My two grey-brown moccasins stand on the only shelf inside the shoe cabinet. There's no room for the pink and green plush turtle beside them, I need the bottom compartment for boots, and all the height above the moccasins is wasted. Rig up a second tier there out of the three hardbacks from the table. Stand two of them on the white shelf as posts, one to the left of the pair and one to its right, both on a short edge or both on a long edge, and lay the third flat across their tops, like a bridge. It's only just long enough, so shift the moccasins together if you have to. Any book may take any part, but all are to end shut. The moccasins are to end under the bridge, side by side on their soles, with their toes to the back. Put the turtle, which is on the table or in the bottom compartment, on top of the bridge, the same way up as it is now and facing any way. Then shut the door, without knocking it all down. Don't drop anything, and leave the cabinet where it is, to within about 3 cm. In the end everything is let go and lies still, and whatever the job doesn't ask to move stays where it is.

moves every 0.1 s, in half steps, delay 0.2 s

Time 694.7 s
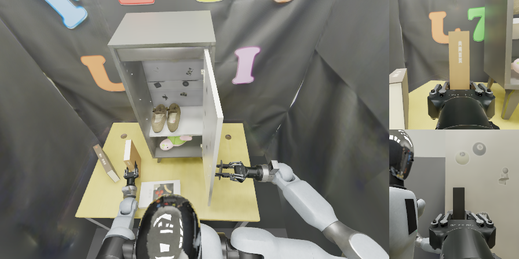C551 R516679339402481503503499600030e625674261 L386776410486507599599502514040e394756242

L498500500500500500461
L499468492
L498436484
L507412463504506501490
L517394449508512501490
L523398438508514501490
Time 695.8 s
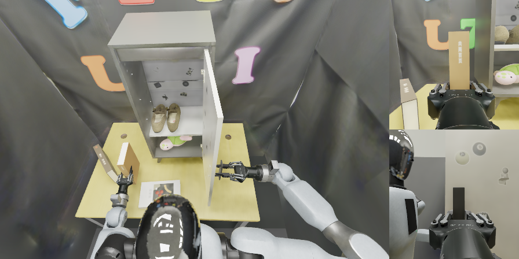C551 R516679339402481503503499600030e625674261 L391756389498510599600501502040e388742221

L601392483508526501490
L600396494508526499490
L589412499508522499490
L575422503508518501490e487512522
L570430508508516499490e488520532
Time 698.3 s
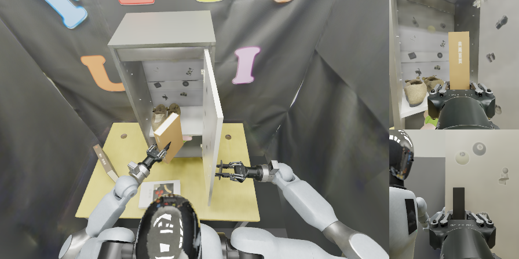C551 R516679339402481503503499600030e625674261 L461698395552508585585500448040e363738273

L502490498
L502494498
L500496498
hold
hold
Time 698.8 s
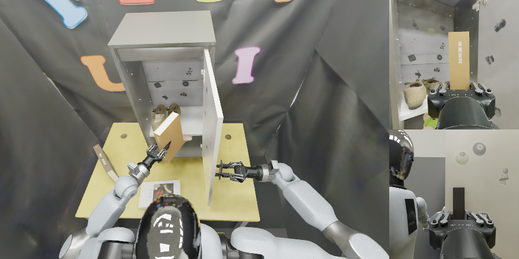C551 R516679339402481503503499600030e625674261 L462696395553506585585501447040e363738273

hold
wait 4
L524484511502502498490
L546468522502504498490
L554464535e508488598
L549472545502500500490e506478598
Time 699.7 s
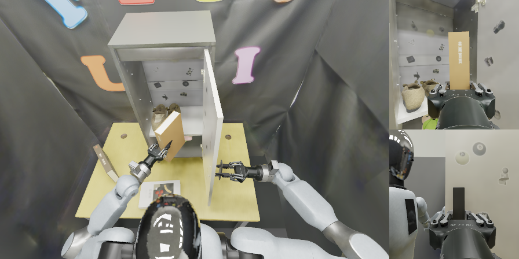C551 R516679339402481503503499600030e625674261 L465693396553505584584500446040e364739278

L545478548504500499490
L542488555502498500490
L537498563500494500490e529490577
L534504568498492500490e523478574
L532502568498492500490
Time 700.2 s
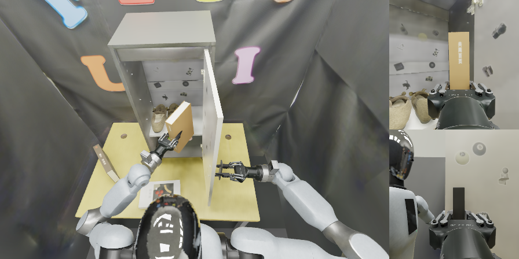C551 R516679339402481503503499600030e625674261 L477686405554502584584501446040e370739299

L534500568500490500490
L530500568500490500490
L530504568498488500490e533474564
L527502573498486502490e532464566
L526500571499486504490
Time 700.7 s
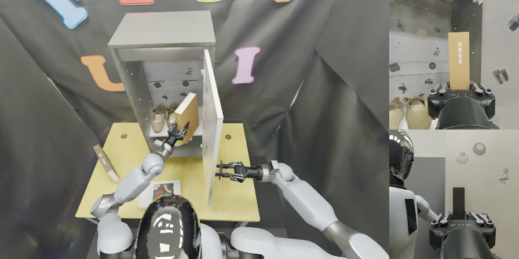C551 R516679339402481503503499600030e625674261 L486686423547502588588500453040e382737317

L521500574498484502490
L513502577498482502490
L509502577496480503490e544466552
L507500576497478505490e544458554
L507494576499476506490
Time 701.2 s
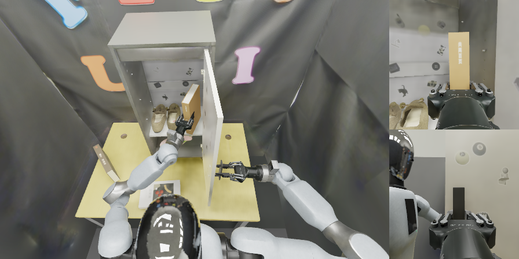C551 R516679339402481503503499600030e625674261 L492686441534504594594500466040e395732331

L505494574499476504490
L514504567499478504490
L514508557499478504490e552460539
L516510540498484502490e531456532
L505514521501492504490
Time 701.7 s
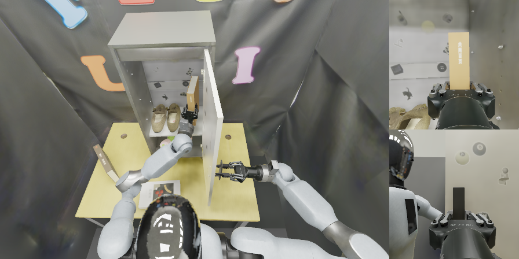C551 R516679339402481503503499600030e625674261 L495686458515506599599501485040e409725342

L497524508
L497528505
L497522505e486490502
L496510503e485480506
L494504503
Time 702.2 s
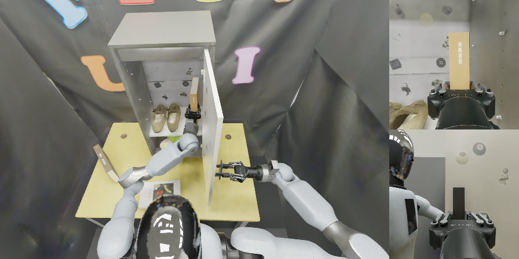C551 R516679339402481503503499600030e625674261 L497691462511507599599501489040e412722345

L496504503
L496506503
L496510503
L496518503
L496518503e492492503
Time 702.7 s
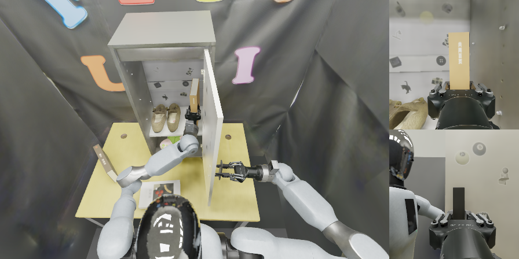C551 R516679339402481503503499600030e625674261 L497692462511506599599501489040e410720345

L497518505e492490503
L499518504
L499518504
L497518505
L497518505
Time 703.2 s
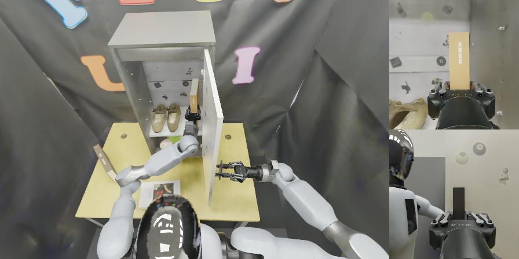C551 R516679339402481503503499600030e625674261 L497692462511505599599501489040e409719345

L496518503
L496516503
L496516503
L496516503
L496516503
L496516503
L496516503
L496516503
L496516503
L496516503
L496516503
L496518503
L496518503496498503518
L496518503496498503518
L496516503496500503516
L500498500500500500505
L500494500
L504494497
L502496500
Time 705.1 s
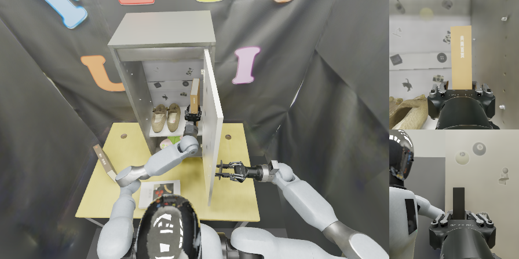C551 R516679339402481503503499600030e625674261 L496695462510507599599503490056e409719345

L496496470
L491496441
L495498426
L495498426498506500500
L491500426496508503500
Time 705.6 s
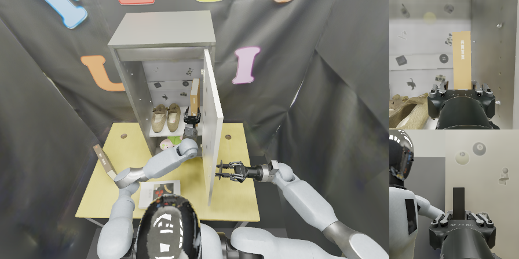C551 R516679339402481503503499600030e625674261 L494695455509506599600503491056e406721343

L481506454491516507500
L477514479484526514500
L448512501478522515500
L440508505474518514500e413426488
L433504512469510509510e433418496
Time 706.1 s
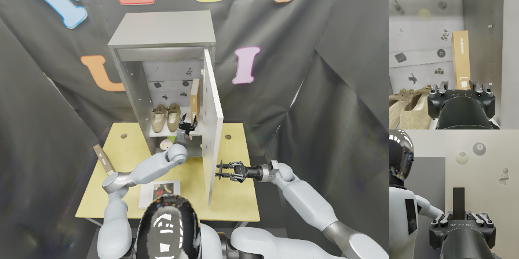C551 R516679339402481503503499600030e625674261 L490699443522519596597509476056e392719338

L428500516469502509510
L431502524466494505513
L430500532466486501508
L430496530468480501508
L429502526468476503500e495396511
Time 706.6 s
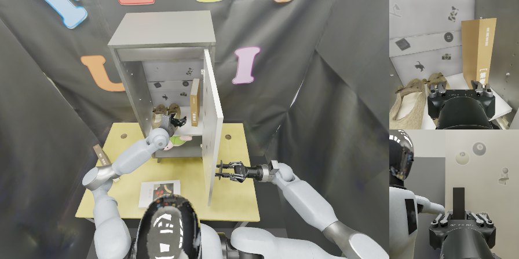C551 R516679339402481503503499600030e625674261 L474701445525548584595505469069e379701338

L434502518470476502500e503406510
L437502511474476502500
L461502508484486502500
L470508504486490502500e504450499
L469510498484490502500e504446497
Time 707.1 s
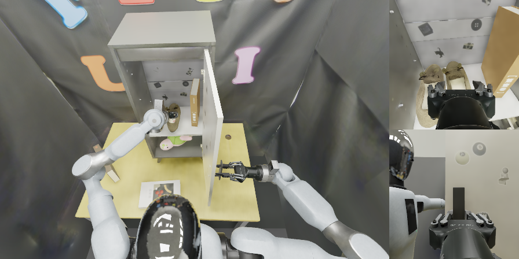C551 R516679339402481503503499600030e625674261 L460702448511568572599500485074e379680341

L466504503486490504500
L474506502488494504500
L480506501490496503500
L480502503492496503500
L482504503492496501500
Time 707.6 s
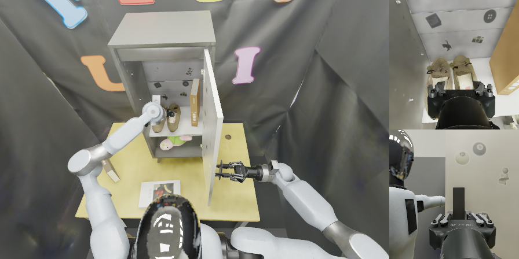C551 R516679339402481503503499600030e625674261 L453704447505577563600500492074e380668341

L482506501492498501500e504444487
L482504503492498503500e506442487
L484500504
L494502503
L498504500
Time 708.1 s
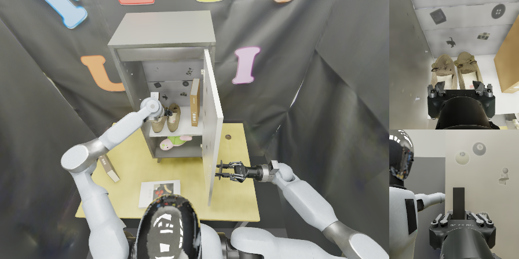C551 R516679339402481503503499600030e625674261 L449704447503581558600501494074e381657338

hold
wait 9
L499522508502500500500
L501544518504498499500
L501554518504498499500
L502546516
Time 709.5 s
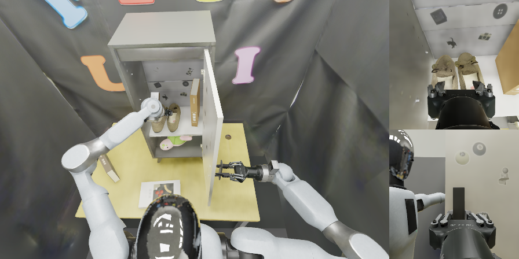C551 R516679339402481503503499600030e625674261 L449707449502581559600501495074e381657339

L502540516504500499500e500500500
L499542518504498499500e502496500
L497524508502498502460
L500506502502500500460
L500498500502500500463
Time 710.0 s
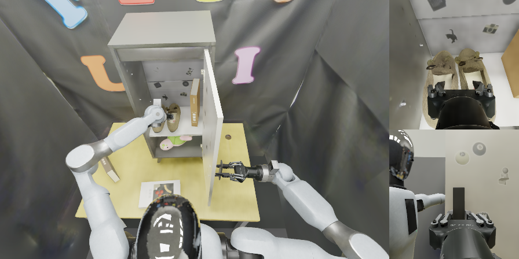C551 R516679339402481503503499600030e625674261 L449718454502579561600501496069e382660340

L500498498500500500482
L500498500500500500492
hold
hold
hold
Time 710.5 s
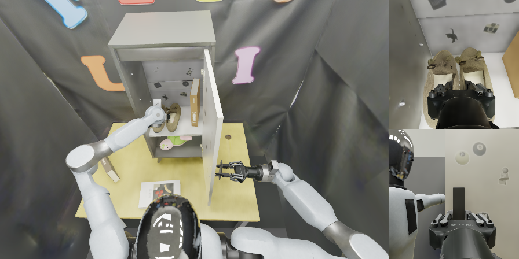C551 R516679339402481503503499600030e625674261 L449718454502579562600501496031e382660340

L518498499500500500506
L534498499
L546498499
L541498502
L535498505e528482510
L533498503e525480508
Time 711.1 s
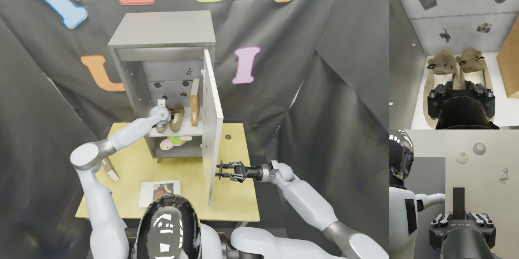C551 R516679339402481503503499600030e625674261 L455718454502579562600501496031e385659342

L524498501
L518498501
L516498502
L518498501
L515498504
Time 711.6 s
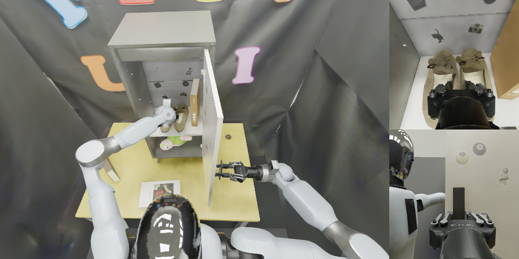C551 R516679339402481503503499600030e625674261 L462718454502579562600501496031e391657344

L515498504
L514496502
L512496500e510488501
L508498501
L502498502
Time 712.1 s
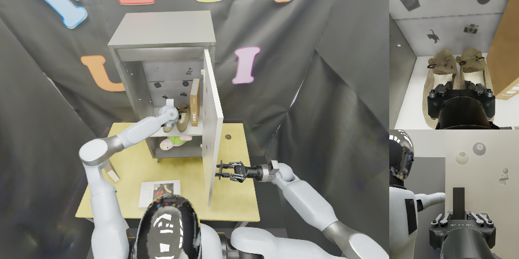C551 R516679339402481503503499600030e625674261 L465718454501579562600501496031e393656345

L498498502
L498496502
L498496502
L498498502
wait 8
L504498501
L508498501
L508500499500500500525
L502500500500500498525
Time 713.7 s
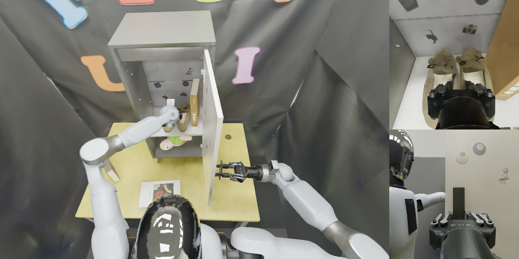C551 R516679339402481503503499600030e625674261 L467718454502579562600501496031e394655345

L500502498500500500518
L500506498498500500506
L501508496
L501508496
L499506496
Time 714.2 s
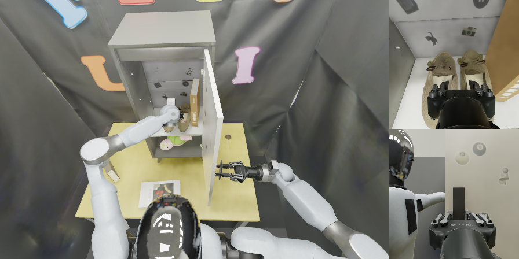C551 R516679339402481503503499600030e625674261 L467717455502578562600501496055e395655345

L500468486
L500430474
L495408464
L487420453
L474454443e454494472
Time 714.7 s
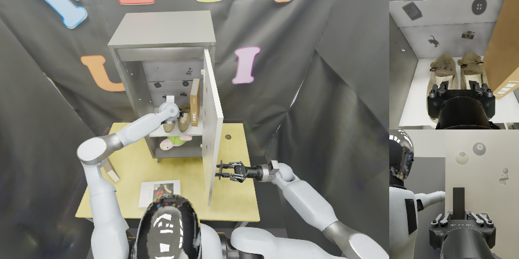C551 R516679339402481503503499600030e625674261 L467709451502579561600501496055e393652343

L469474440e445506470
L467492438
L469494438500500498500
L467496436
L465502438
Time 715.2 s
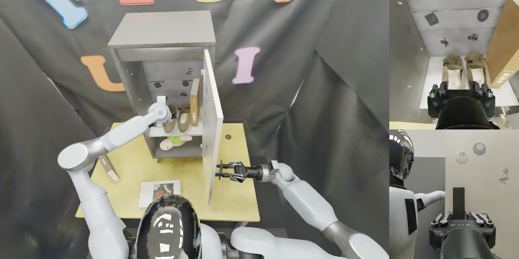C551 R516679339402481503503499600030e625674261 L458700437501579562600500497055e381649336

L467510440498500498500
L465516440
L463518441498500498500
L462526445496498499500e459504455
L460532449496496501500e463504457
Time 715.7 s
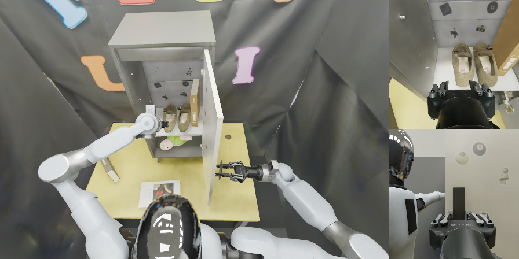C551 R516679339402481503503499600030e625674261 L448701422502580561600498499055e369652325

L459532451496496501500
L455536456494496499500
L450536463494496499500
L449538467494494499500
L446540473494492499500
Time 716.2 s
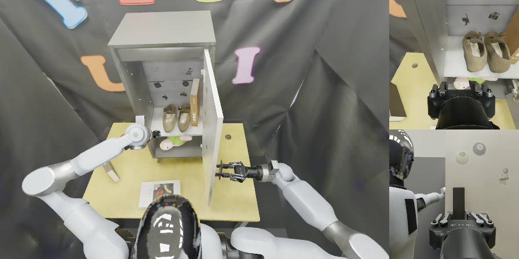C551 R516679339402481503503499600030e625674261 L436709411501582557600497503055e359655315

L443540480494492499500
L441538482494492499500e476516461
L441538486494492499506e478514463
L440536490494490499506
L438536491494490499500
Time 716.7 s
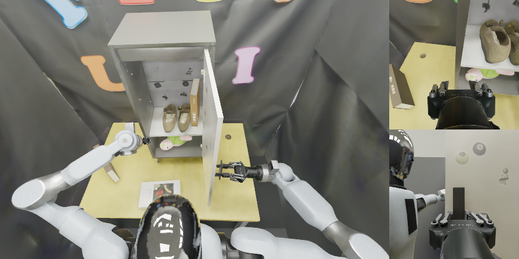C551 R516679339402481503503499600030e625674261 L421719405498585553599496510056e351661305

L437536495494490499500
L437536495494490499500
L437536497496490499500
L435536497496488499505
L435538495493488497505
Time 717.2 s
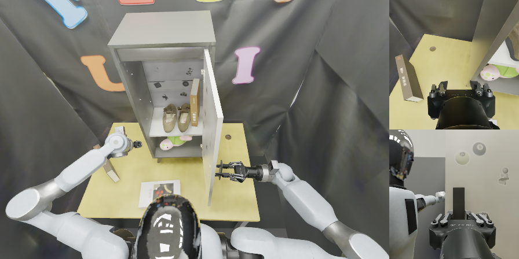C551 R516679339402481503503499600030e625674261 L407727404494587548598496518061e347666299

L435536497493490497500
L433534500494488499500
L433534500494488499500
L435536499496488499500
L431536500496488499505
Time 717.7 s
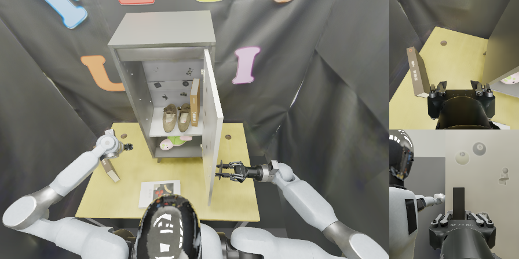C551 R516679339402481503503499600030e625674261 L390736403491590543596496528065e345671292

L433536500494488499505
L432534502494488499500
L434536505496488499500
L430536508496486501500
L432536506496486501500
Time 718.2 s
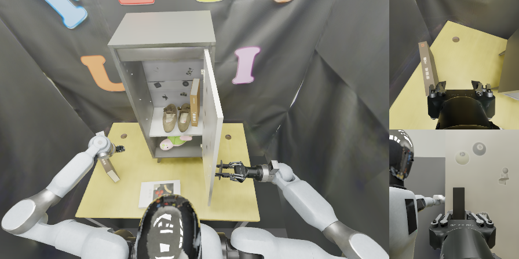C551 R516679339402481503503499600030e625674261 L373745403488592538593496538069e344674289

L433534512496488499500
L434534516496488499500
L432534516496486501500
L434534516496488501500
L432532520496488501500
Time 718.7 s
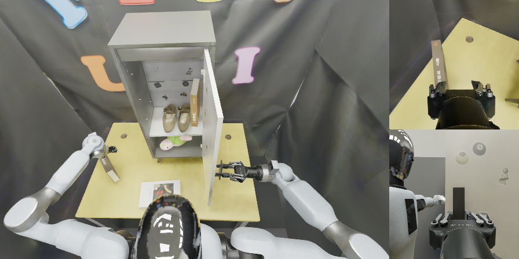C551 R516679339402481503503499600030e625674261 L357754407485593534588497548069e344674290

L434532520496488503500
L457520510498492502500
L465516507498492500500
L463516511500494500500
L461518512500494500500
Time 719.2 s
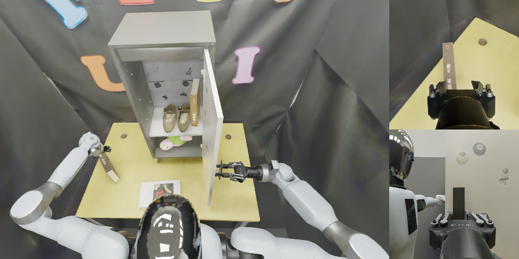C551 R516679339402481503503499600030e625674261 L344761411481593530584499555069e345674295

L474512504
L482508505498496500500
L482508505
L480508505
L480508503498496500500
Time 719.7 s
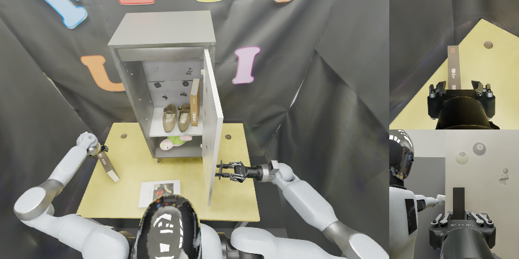C551 R516679339402481503503499600030e625674261 L338764413480594529582499558069e346674298

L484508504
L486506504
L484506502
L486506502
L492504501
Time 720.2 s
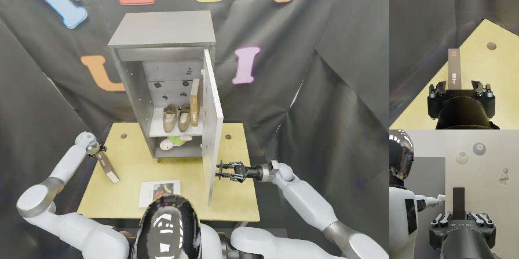C551 R516679339402481503503499600030e625674261 L334765414480594528581499559069e347673300

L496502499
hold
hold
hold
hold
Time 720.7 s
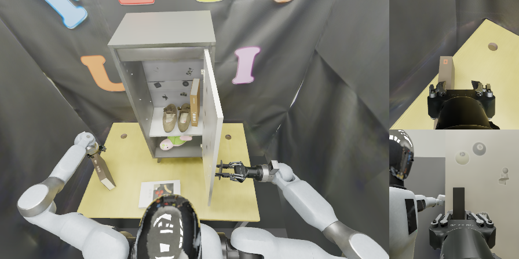C551 R516679339402481503503499600030e625674261 L333766414480594528580500559069e347673300

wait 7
L492504473498500498500
L484508444493504497500
L478510430493506497500
L486526462495504497500
L488546486
L484556502
L481558511
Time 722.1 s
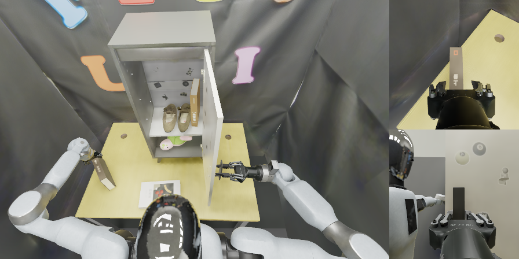C551 R516679339402481503503499600030e625674261 L329769404483595525582500557069e345672294

L484548514
L485540510
L485536510
L487538510
L491522507500500500460e509494521
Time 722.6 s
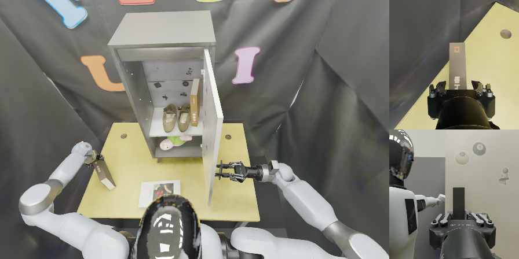C551 R516679339402481503503499600030e625674261 L326783406483596524582500557069e347673301

L494506501500500500460e505490509
L496496503500500502460
L498498502500500502460
L498496502500500500460
L498496502500500500460
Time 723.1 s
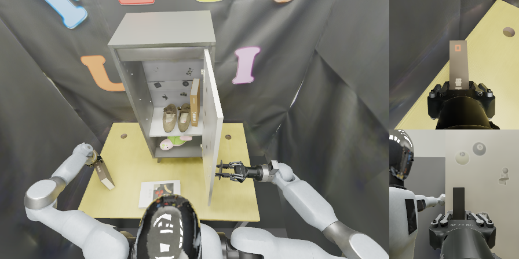C551 R516679339402481503503499600030e625674261 L325787407483596524582500557041e349672304

L505466495
L514434488502500500490
L543432490516508496490
L569446488523516493490
L583468476525520492490
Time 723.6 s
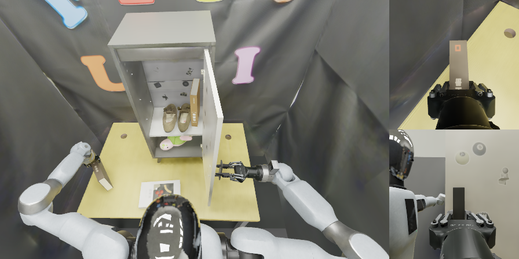C551 R516679339402481503503499600030e625674261 L324780404482595525582501557041e347672298

L586472482527522492490
L589470483527520492490
L585464484527520492490
L583462484525518494490
L580462482525516494490
